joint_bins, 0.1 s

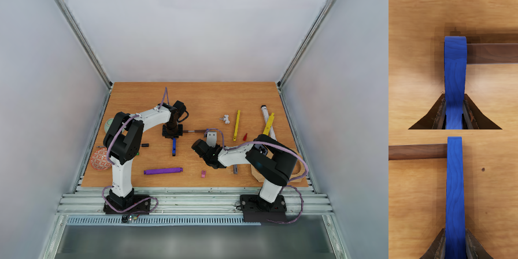R joints 55 103 42 1 35 45, 288 -73 15, 70 -1 -71, -1 -100 0, 14. L joints -30 118 82 -53 0 -31, 332 111 25, 1 -1 -100, 1 -100 1, 14. Camera -107 4 858, 51 0 -86, 0 -100 0

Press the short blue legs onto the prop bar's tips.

128 128 128 128 128 128 0 128 128 129 127 128 128 0
